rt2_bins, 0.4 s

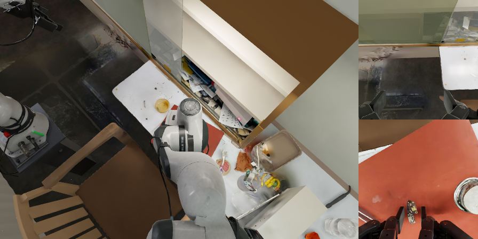R 482 -31 16, 0 0 -100, 22 97 0, 30. L 350 527 390, 46 -1 -89, -3 -100 0, 89. Camera 246 -229 1116, 23 24 -94, 73 -68 0

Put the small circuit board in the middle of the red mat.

0 124 128 170 128 128 128 169 128 128 128 128 128 128 0
